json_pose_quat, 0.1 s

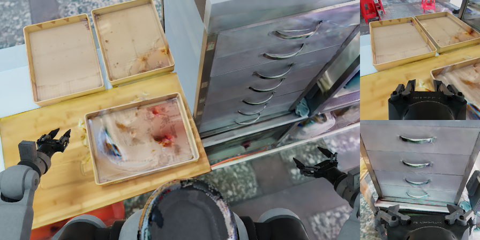R 295 -460 147, 74 31 -59, 38 -93 -2, 102. L 392 414 170, 76 -12 -64, -13 -99 3, 41. Camera 1 13 1232, 37 -2 -93, -3 -100 1
{"right": {"position": [0.295, -0.460, 0.147], "rotation": [0.095, -0.877, -0.166, -0.440], "gripper": 0.102}, "left": {"position": [0.392, 0.414, 0.170], "rotation": [0.043, 0.903, -0.051, 0.424], "gripper": 0.041}}

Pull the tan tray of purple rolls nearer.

{"left": {"position": [0.414, 0.433, 0.167], "rotation": [0.037, 0.910, -0.040, 0.412], "gripper": 0.040}}
